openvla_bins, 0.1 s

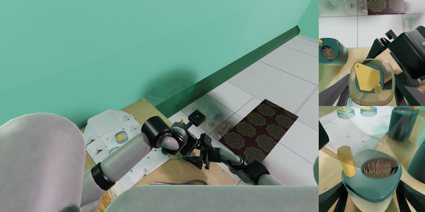R 118 194 666, -89 4 46, 32 -68 66, 61. L 112 131 597, 49 27 83, 60 58 -55, 56. Base. Camera 653, 0 -69 -72

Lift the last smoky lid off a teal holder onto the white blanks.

128 128 128 128 128 128 128 127 128 128 127 128 128 134 128 128 128
